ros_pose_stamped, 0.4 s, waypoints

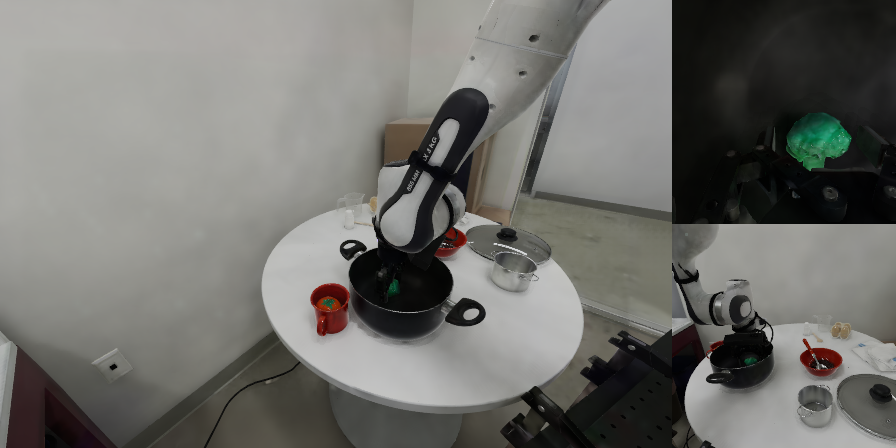R 555 96 22, -1 2 -100, -52 86 2, 78. Camera 137 403 501, 82 -33 -47, -40 -91 -7
pose: {position: {x: 0.5553, y: 0.0957, z: 0.0219}, orientation: {x: 0.269, y: -0.963, z: -0.011, w: 0.002}}
gripper: {position: 0.0781}

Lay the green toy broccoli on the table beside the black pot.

pose: {position: {x: 0.5567, y: 0.0929, z: 0.0220}, orientation: {x: 0.271, y: -0.962, z: 0.000, w: 0.001}}
gripper: {position: 0.0777}
